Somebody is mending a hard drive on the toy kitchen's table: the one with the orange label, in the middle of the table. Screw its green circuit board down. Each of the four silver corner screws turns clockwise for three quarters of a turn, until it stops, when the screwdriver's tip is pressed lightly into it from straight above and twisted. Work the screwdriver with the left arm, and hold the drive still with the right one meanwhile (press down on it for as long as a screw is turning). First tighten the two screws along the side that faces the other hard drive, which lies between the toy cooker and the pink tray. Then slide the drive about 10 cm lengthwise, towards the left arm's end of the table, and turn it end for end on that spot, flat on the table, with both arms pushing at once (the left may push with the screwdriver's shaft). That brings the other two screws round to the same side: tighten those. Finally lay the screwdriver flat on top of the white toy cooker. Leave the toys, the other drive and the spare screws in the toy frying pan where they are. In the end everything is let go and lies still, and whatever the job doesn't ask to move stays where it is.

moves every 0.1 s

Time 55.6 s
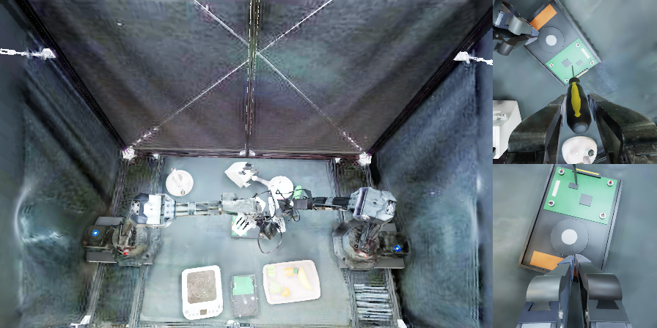C563 R521808334446583488478500598000 L503774326493600503448499414021

R506509499 L502506495503438500490
R506508499 L503506495503437499490
R506509499 L503505497503437499490
R506509499 L503506497503437499490
R506509498 L502506499504437500490
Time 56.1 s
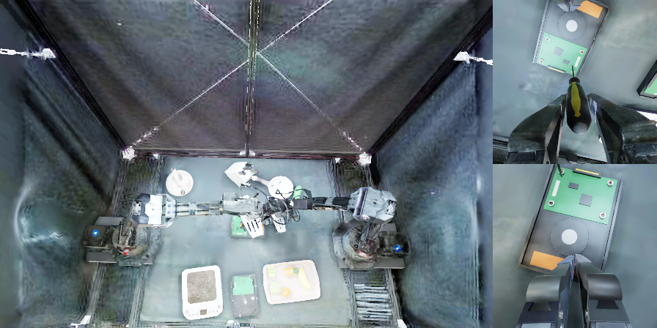C563 R521808334446583488478500598000 L504774325493600502537505407021

R506509498 L503506502504437500490
R506509499 L503505502504437499490
R506509499 L502505502504436499490
R506508499 L501507502504436500490
R506508499 L499505502504437500490
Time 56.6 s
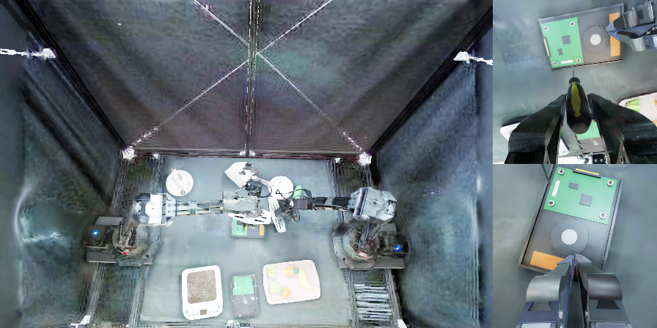C563 R521808334446583488478500598000 L505775325493600502600507494021

R506509499 L498504502504437500490
R506508499 L498504502504436500490
R506509499 L497503502504436500490
R506509498 L497503502504437500490
R506509499 L486502504504460500490
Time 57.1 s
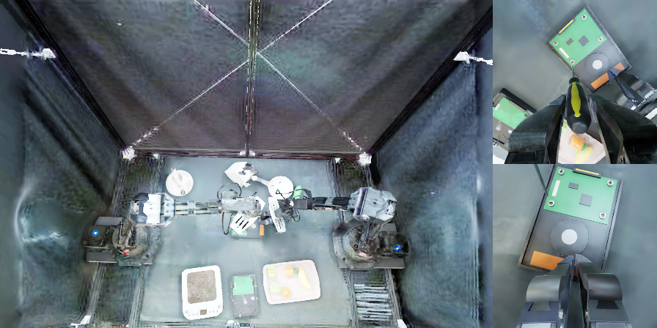C563 R521808334446583488478500598000 L505775326493600502560503580021

R506509498 L476503504504482500490
R506509499 L473503504503494500490
R506509499 L480503503502497501490
R506509499 L483504503502498501490
R506509499 L484505503503498501490
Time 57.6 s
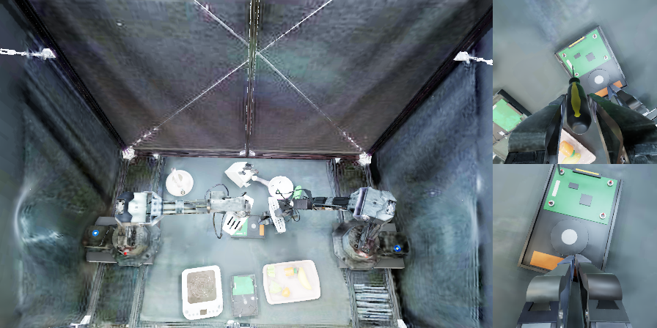C563 R521808334446583488478500598000 L497775327494600504551499586021

R506509499 L485505503503498501490
R506509499 L487504503502498501490
R506509499 L488505502502498502490
R506509498 L491507499
R506509498 L494510497
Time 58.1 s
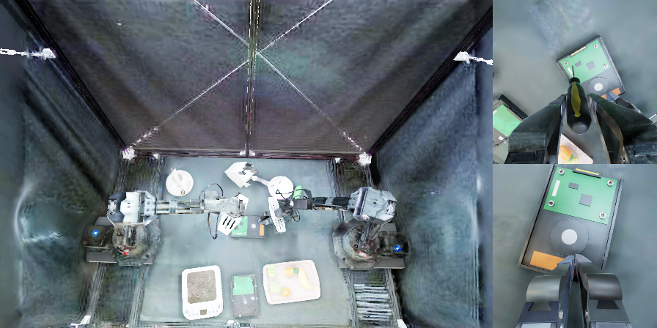C563 R521808334446583488478500598000 L493774328494600507549497587021

R506508499 L496510496
R506508499 L497510495
R506509498 L497508496
R506508499 L498507496
R506508499 L497506497
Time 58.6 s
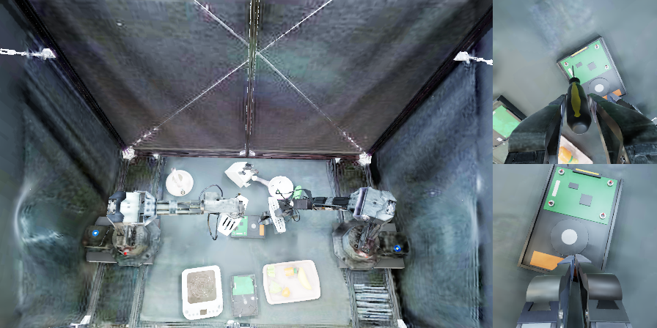C563 R521808334446583488478500598000 L493776327495600507548497588021

R506508499 L498506497
R506509499 L497506497
R506509499 L497506497
R506509498 L498506498
R507509499 L498505499
R506508498 L499504500
R506508498 L499504500
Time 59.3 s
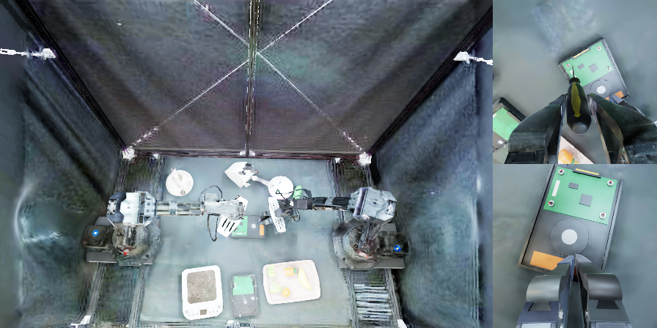C563 R521808334446583488478500598000 L492776327494600508548496588021

R506509499 L500503500
R506509499 L500502500
R506509499
R506508499
R506508499
R506508499
R506509498
R506508499
R506508499
R506509499
R506509499
R506508499 L501502497
R507509499 L501502494
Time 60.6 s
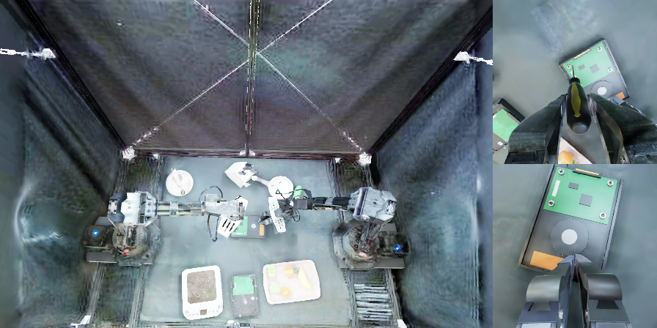C563 R521808334446583488478500598000 L492777326493599508548497588021

R506509498 L501503493
R506508499 L500503494
R506508499 L500504496
R506509499 L499504498
R506508499 L499504499
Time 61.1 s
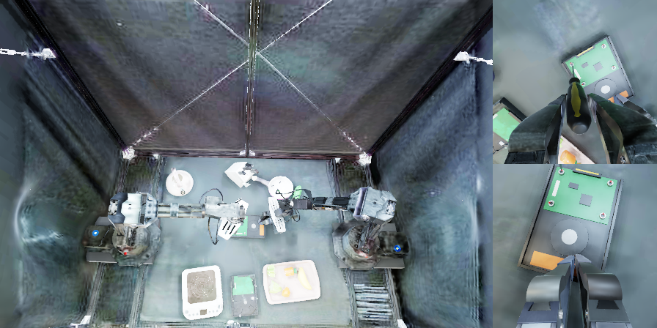C563 R521808334446583488478500598000 L492778324493599508548497587021

R506509499 L499503500
R506509499 L500503500
R506508499
R506508499
R506508498
R506508498
R506509499
R506508498
R506509499
R506509498
R506509499
R506509498
R506509498
R506509499
R506508498
R506508498
R506508499
R506509499 L500501500
R506508499
R506508499
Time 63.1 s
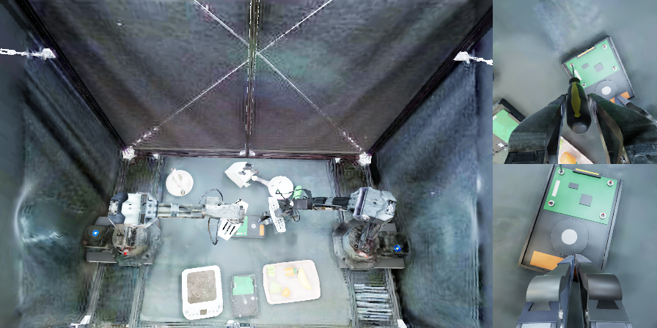C563 R521808334446583488478500598000 L492780324493599508548497587021

R506508499 L499502500
R505508499 L499502500
R506508499 L500502500
R506508499 L500503500
R506509499 L500504500
R506509499 L499504500
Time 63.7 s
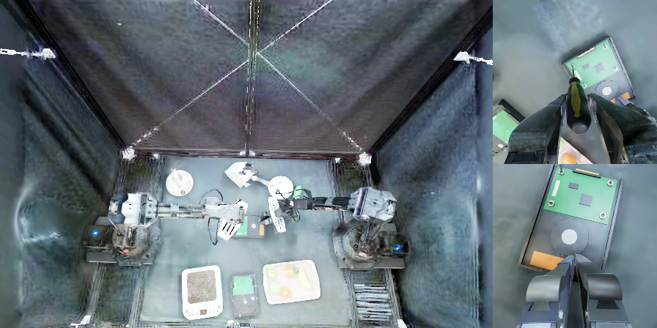C563 R521808334446583488478500598000 L492780324493599508548497587021

R506509499 L499504500499516501490
R506508499 L499504501500532501490
R506508499 L500503500500549501490
R506508499 L500504500500558501490
R506508499 L500503501500563500490
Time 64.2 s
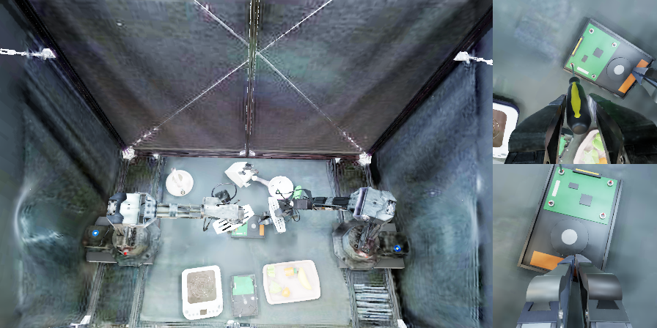C563 R521808334446583488478500598000 L493780324498600509592498540021

R506509499 L500504501500564500490
R506509499 L500503500500564500490
R506508499 L500504500500563501490
R506509499 L501503500500563501490
R506509499 L500504501500563500490
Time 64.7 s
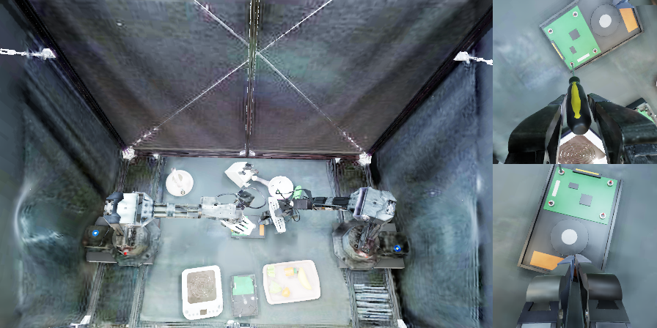C563 R521808334446583488478500598000 L493780323505600506586499449021

R506509498 L500504501500562500490
R506509499 L500503501499562500490
R506509498 L501503500499563500490
R506509499 L500503501499563500490
R506508499 L500504500499562500490
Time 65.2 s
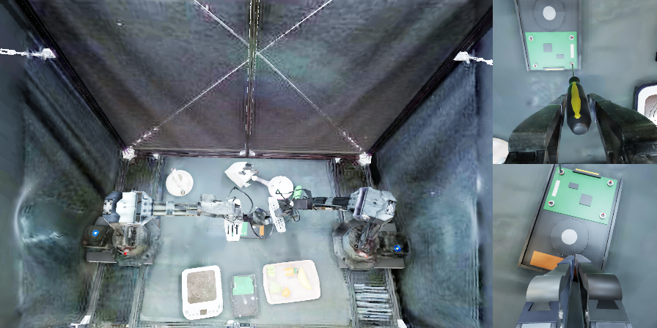C563 R521808334446583488478500598000 L492780322506600498490498401021

R506509499 L501503499499562500490
R506508498 L501504500499562501490
R506508499 L500504499499563501490
R507509498 L500504499499563501490
R506508499 L500504500499563501490
